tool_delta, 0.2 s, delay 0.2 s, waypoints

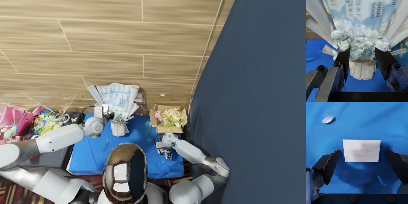R 160 1277 455, 6 100 1, -17 0 99, 74. L -271 925 621, 3 69 73, 100 0 -3, 40. Camera 1286, 3 79 62, 100 -3 0

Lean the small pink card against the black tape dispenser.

R500500500499499499494 L500500500500500500501
